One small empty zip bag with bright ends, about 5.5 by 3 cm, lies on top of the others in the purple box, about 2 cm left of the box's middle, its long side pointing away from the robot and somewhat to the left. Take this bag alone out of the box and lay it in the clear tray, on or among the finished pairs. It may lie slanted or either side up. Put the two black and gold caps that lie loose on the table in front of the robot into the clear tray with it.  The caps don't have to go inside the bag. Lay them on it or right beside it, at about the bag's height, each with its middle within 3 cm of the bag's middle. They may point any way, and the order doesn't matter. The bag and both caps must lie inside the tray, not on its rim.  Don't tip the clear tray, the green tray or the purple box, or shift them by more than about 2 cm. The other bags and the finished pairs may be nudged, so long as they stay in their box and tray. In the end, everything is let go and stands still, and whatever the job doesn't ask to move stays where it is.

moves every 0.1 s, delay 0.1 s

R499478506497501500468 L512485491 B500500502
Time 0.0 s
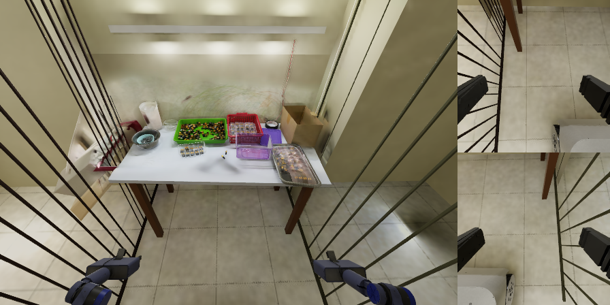C541 R604721324498583556600502501077e611649199 L396720326501581559600498501082e393648194 E500542

R501454516495501499468 L522470482
R502443521495501499480 L527466478
R502445519494501499494 L526466478
R502445519494501499500 L526465478
R502444519494502499500 L526466478
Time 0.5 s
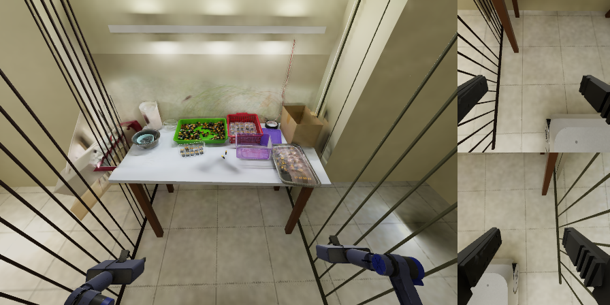C541 R602695331499590544600502499052e610650215 L410702316501580560600498501082e402646186 E500542

R502444519494502499500 L526466478
R501444520494501499500 L527466478
R501444520495501499500 L527466478
R501444519495502499500 L527465478
R502444519494502499500 L526465478
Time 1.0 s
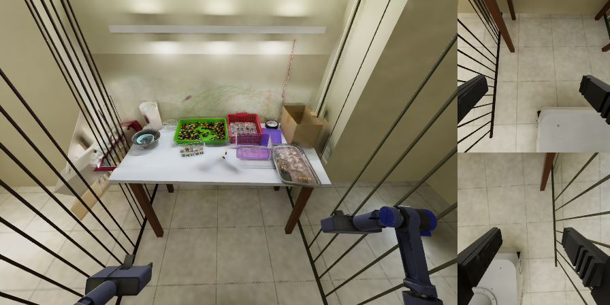C541 R602671338500594534600501496052e609647238 L424685306501580560600498501082e411643178 E500542

R501443519494502500500 L526466478
R502465513 L515481487
R503488507 L503496496
R503498502 L498501499
R503497502 L498500499
